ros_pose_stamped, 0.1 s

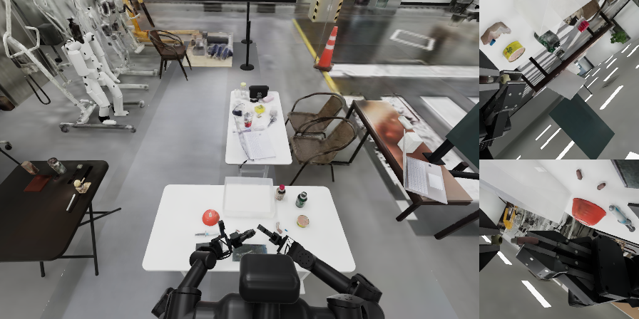R 457 -38 157, 59 81 -1, -35 26 90, 10. L 431 7 145, 44 -90 6, -63 -26 73, 8. Camera -51 77 1263, 68 1 -74, 4 -100 2
right_pose: {position: {x: 0.4566, y: -0.0383, z: 0.1574}, orientation: {x: 0.061, y: 0.707, z: 0.604, w: 0.364}}
right_gripper: {position: 0.0104}
left_pose: {position: {x: 0.4314, y: 0.0071, z: 0.1446}, orientation: {x: 0.677, y: -0.099, z: 0.413, w: 0.601}}
left_gripper: {position: 0.0084}

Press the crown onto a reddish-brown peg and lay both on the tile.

right_pose: {position: {x: 0.4565, y: -0.0381, z: 0.1573}, orientation: {x: 0.061, y: 0.707, z: 0.603, w: 0.364}}
right_gripper: {position: 0.0000}
left_pose: {position: {x: 0.4345, y: 0.0053, z: 0.1459}, orientation: {x: 0.677, y: -0.099, z: 0.412, w: 0.601}}
left_gripper: {position: 0.0000}
